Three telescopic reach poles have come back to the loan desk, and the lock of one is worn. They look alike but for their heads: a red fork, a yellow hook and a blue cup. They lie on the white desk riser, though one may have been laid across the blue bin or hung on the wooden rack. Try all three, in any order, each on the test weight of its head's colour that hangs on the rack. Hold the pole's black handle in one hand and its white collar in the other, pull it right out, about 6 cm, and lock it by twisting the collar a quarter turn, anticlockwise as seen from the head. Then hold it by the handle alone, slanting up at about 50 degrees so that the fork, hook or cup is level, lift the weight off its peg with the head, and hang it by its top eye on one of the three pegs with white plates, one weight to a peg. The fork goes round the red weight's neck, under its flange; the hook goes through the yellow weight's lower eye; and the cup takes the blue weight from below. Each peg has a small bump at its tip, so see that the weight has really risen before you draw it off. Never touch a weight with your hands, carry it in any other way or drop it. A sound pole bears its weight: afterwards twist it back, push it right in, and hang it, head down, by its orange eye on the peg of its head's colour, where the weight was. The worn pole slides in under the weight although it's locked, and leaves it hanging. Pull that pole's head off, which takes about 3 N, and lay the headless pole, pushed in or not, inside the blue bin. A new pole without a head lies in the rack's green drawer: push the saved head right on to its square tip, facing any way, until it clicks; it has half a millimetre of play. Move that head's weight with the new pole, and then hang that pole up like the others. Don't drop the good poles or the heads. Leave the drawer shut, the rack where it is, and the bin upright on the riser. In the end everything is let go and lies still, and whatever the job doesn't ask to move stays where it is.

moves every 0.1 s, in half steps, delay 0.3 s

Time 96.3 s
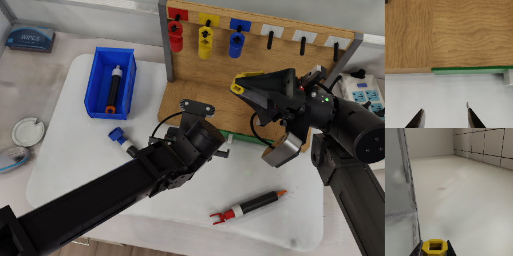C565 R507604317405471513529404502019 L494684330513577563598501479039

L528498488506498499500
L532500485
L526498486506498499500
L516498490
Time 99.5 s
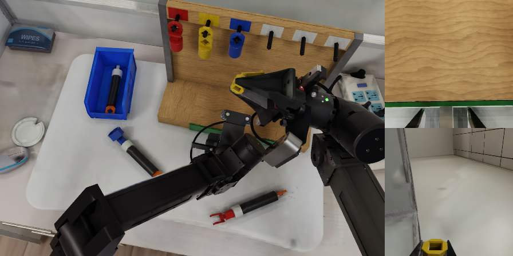C565 R507604317405471513529404502019 L517700336514570570598501479032

L499500504502500502490
L499500504502500502490
L494498481
L487494456504498501490
L481496441
L481498439
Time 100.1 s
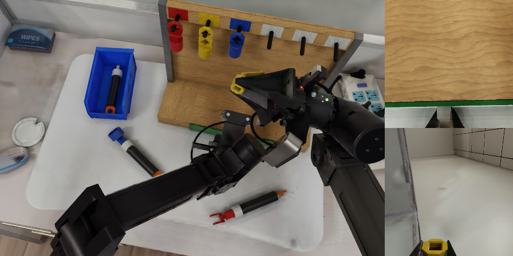C565 R507604317405471513529404502019 L517700336515570570598500478010

L484498442
L484498442
L481498441
L483498440
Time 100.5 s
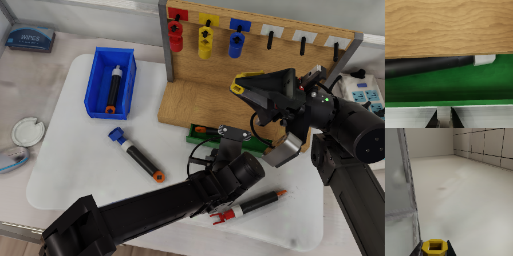C565 R507604317405471513529404502019 L515700327516569571598500478010

L482500444
L483500448
L491502465498498502490
L496504480
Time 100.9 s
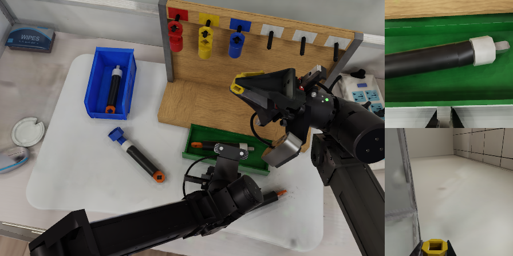C565 R507604317405471513529404502019 L512700315515569571598500478010

L498504488498500500528
L498504490498500500528
L498504492498500500521
L499500496
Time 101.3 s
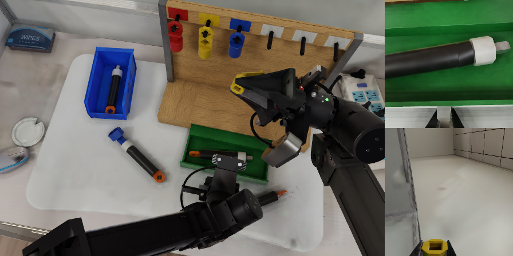C565 R507604317405471513529404502019 L511701310515569571598501479013

L499500496
L499502496
L499502496
L500472492
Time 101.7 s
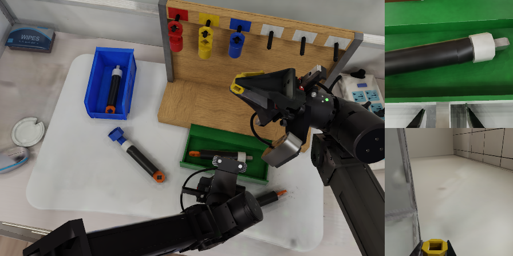C565 R507604317405471513529404502019 L511701309515569571598502478037

L499444486
L501432485
L497440486
L492468490
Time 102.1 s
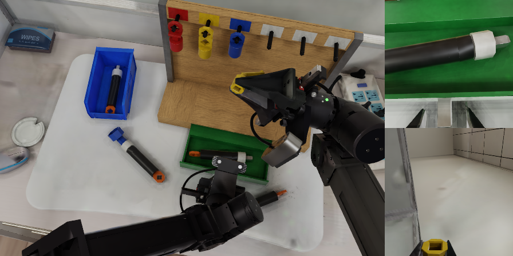C565 R507604317405471513529404502019 L511699308514569571598502479037

L492484493
L495492497
L498494500
L498494500
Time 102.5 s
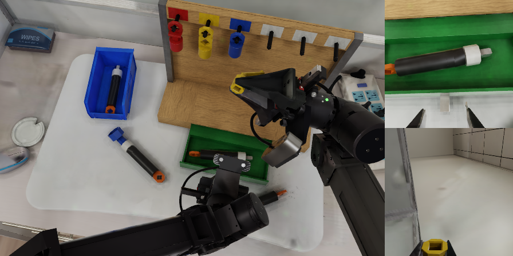C565 R507604317405471513529404502019 L511689306515569571598501478037

L498496502
L498496502
hold
hold
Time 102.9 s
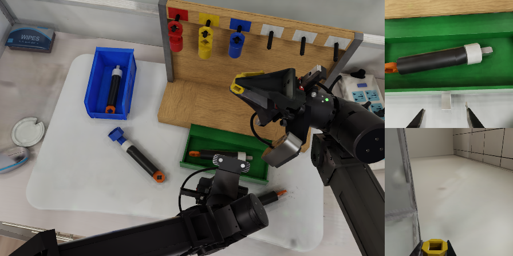C565 R507604317405471513529404502019 L511689305515569570598502478037

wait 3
R514500497 L499498506493514508500
R525500495 L497498513489526515500
R531504491 L499498515485536517500
R530508489 L501500512484540520500
R529510492497496497490 L502502510484542520500
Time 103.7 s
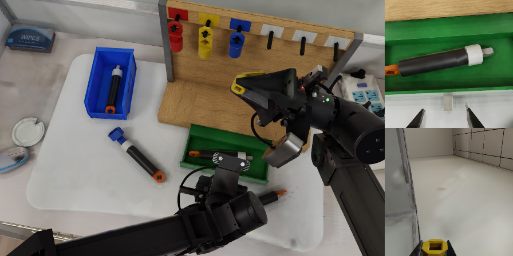C565 R507604317405471513529404502019 L510689306515570570597502477037

R527512494495496497490 L502502510483544518500
R525510495 L502502508485544515500
R525504491 L502502508485544515500
R516498488502498498490 L502502508486544513500
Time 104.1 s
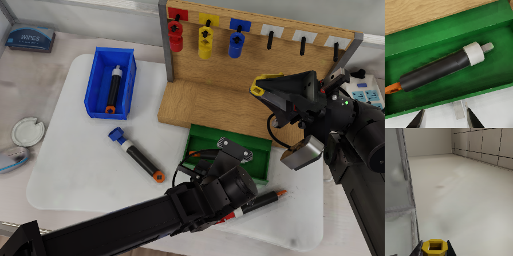C565 R515604316405471514530405502019 L509688311521579558588510454037

R509496486 L502506508486546513500
R502498491 L502508508486546513500
R501500494 L504508507486548511500
R499500496 L501506506488548509500
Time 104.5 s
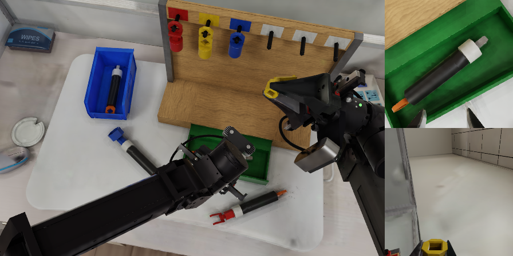C565 R519604315405471514530405502019 L508686314526584547576512436037

R499500496 L501506506487548507500
R499500494 L503504505487548505500
R499502496 L503504505487548505500
L501504504488548502500
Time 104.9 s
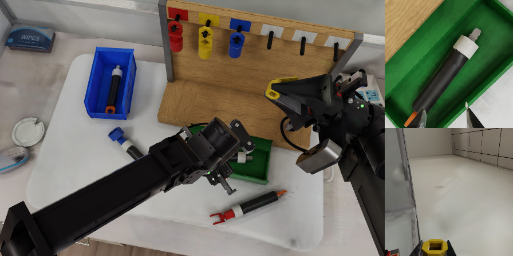C565 R519604315405471513530405502019 L507686318532589532553511416037

L500506502488548502500
L502504502490546500500
L502504500489542498500
L503504497489534496500
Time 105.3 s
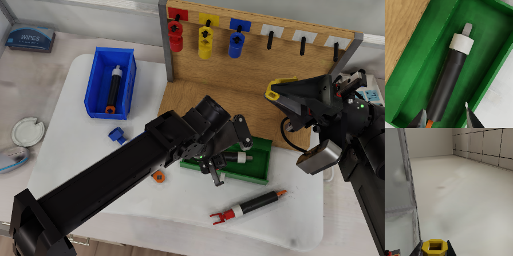C565 R519604314405471513529404502019 L506686321536592518529507405037

L503502497489538496500
L504502499489544494500
L503504495491532496500
L502504489493516497500
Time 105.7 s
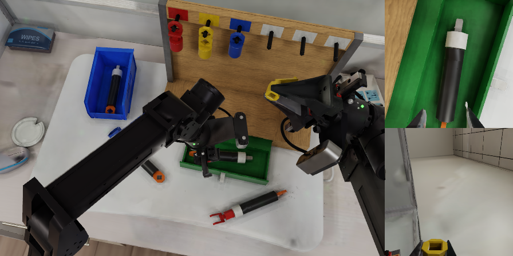C565 R519604314405472513529404502019 L506686324538592508511504401037

L507500486495508495500
L510500488495506495500
L510500490495504495500
L508498490495504495500
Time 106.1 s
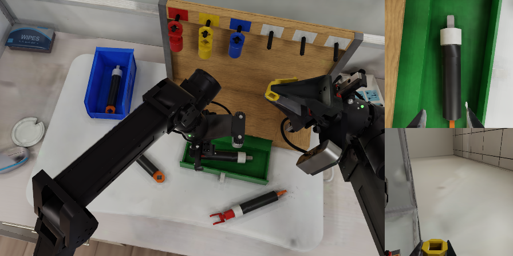C565 R519604314405472513529404502019 L505686325539592498494501400037

L507500492495502497500
L505500495
L502502498
hold
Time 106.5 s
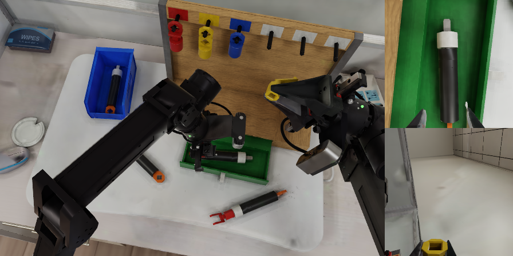C565 R519604314405472513529404502019 L506686324540591497493500400037

hold
hold
hold
hold
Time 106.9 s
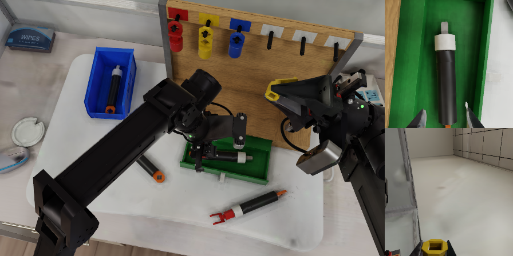C565 R519604314405472513529404502019 L506686324541591495492499400037

hold
L508516498502500500496
L516532499
L522540499
L523538501
L513526503
L511522504
L511522504
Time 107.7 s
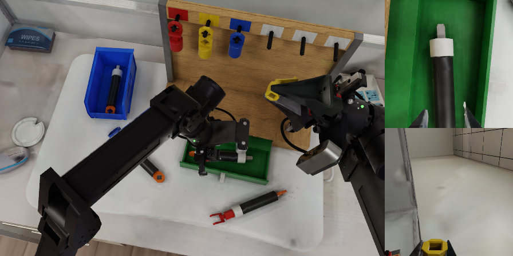C565 R519604314405472513529404502019 L509691323541591495491498400034

L511526504504498501500
L507520503
L507514505
L507512505
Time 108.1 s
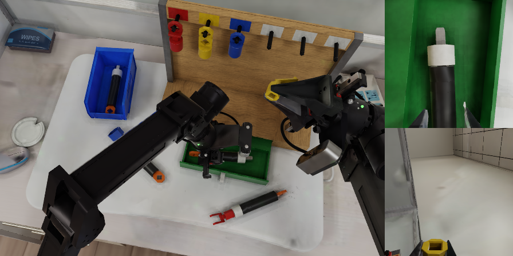C565 R519604314405472513529404502019 L511696323541591495491499400034

L507514503502498502493
L507516503502498502493
L507514503502500500500
L505510503
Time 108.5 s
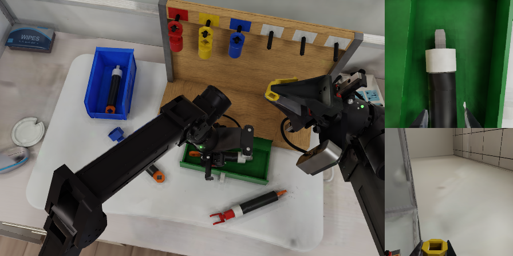C565 R519604314405472513529404502019 L512699323541591496492499400032

L502504502500500498472
L502502500500500500472
L502502500500500500477
L502502500500500500477
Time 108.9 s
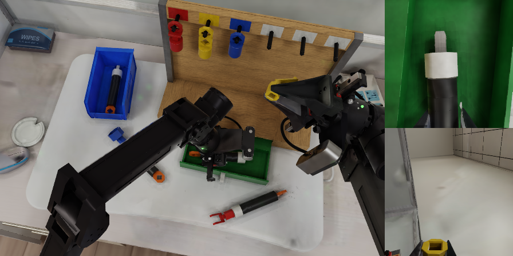C565 R519604314405472513529404502019 L513700323541591496492500400026

L502502500500500500477
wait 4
R526502488495512503490 L502478500
R554506476491524506490 L500454500
R546498484497520507490 L498458498
R539512490495522503490 L494456493
R542538487487526499490 L493452485
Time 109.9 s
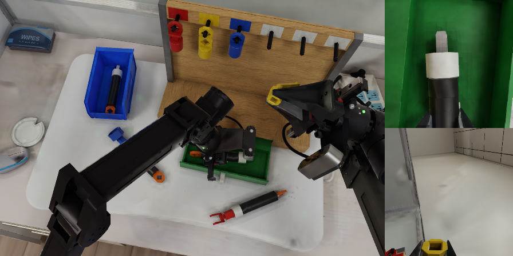C565 R522606312406472517529404504019 L514699323541591496491499400024

R539550482488528492490 L491440465496488501490
R527558484490524490490 L487434450492476502490
R515550493492516491490 L489446457494478501490
R509550492494516491490 L487456456495476503490
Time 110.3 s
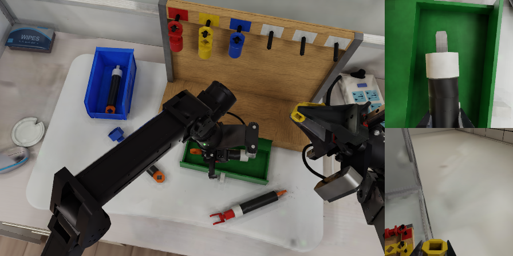C565 R530610307409474533529405506019 L513692321541591495492498400024

R503556487494516489490 L483458448493472506490
R502554489493516487490 L485454448493474504490
R498556490493514487490 L486450446492474502490
R493562487493514485490 L480452445493470504490
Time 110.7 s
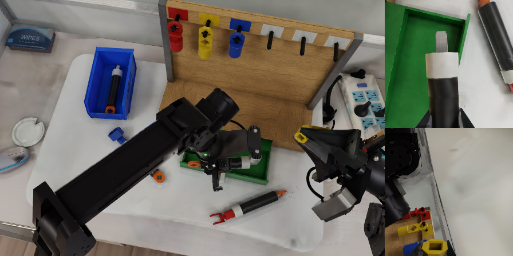C565 R533620303412482544524404510019 L512684312540592496506494400024

R491558488495512487490 L483456448493472504490
R489560486495510485490 L485454448492472502490
R486562484495508485490 L481456447493470504490
R486556484495506485490 L481458449495472503490
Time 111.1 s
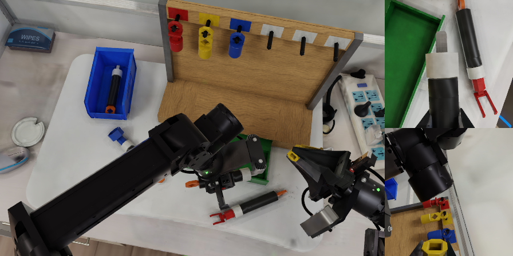C565 R532630300415492552518403514019 L511675301539592498521489403024

R486558483495506485490 L483456446495472503490
R484558481495504485490 L481458449493472504490
R484554481495504487490 L481460451493474504490
R490532490498502490490 L486470472497482503490
